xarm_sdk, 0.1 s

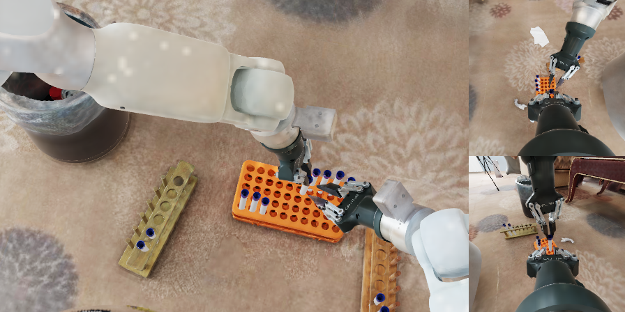R 459 -52 204, 30 65 -70, 92 -39 3, 24. L 466 -28 235, 2 -34 -94, -100 -4 -1, 15. Camera 87 -15 1212, 36 12 -92, 31 -95 0
right.set_servo_cartesian([459.4, -51.9, 204.2, 177.3, -45.8, 69.0])
right.set_gripper_position(203)
left.set_servo_cartesian([466.4, -28.1, 235.1, -179.3, -19.7, -88.0])
left.set_gripper_position(123)

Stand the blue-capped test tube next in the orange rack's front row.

right.set_servo_cartesian([465.8, -40.4, 198.1, 173.8, -47.7, 71.6])
right.set_gripper_position(212)
left.set_servo_cartesian([465.9, -28.5, 234.9, -179.4, -19.8, -87.9])
left.set_gripper_position(0)
